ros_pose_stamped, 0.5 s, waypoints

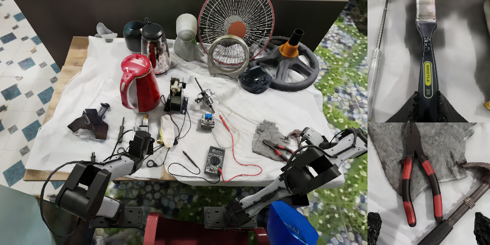R 253 -541 112, 38 29 -88, 70 -72 6, 84. L 328 144 23, 70 0 -71, 0 -100 0, 17. Camera -101 -21 968, 49 -2 -87, 0 -100 2
right_pose: {position: {x: 0.2532, y: -0.5407, z: 0.1117}, orientation: {x: -0.895, y: -0.372, z: -0.237, w: 0.062}}
right_gripper: {position: 0.0842}
left_pose: {position: {x: 0.3278, y: 0.1442, z: 0.0231}, orientation: {x: 0.924, y: 0.002, z: 0.381, w: 0.000}}
left_gripper: {position: 0.0173}

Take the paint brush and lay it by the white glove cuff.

right_pose: {position: {x: 0.2531, y: -0.5461, z: 0.1087}, orientation: {x: -0.890, y: -0.367, z: -0.261, w: 0.079}}
left_pose: {position: {x: 0.3248, y: 0.1439, z: 0.0162}, orientation: {x: 0.927, y: -0.005, z: 0.376, w: -0.002}}
left_gripper: {position: 0.0000}
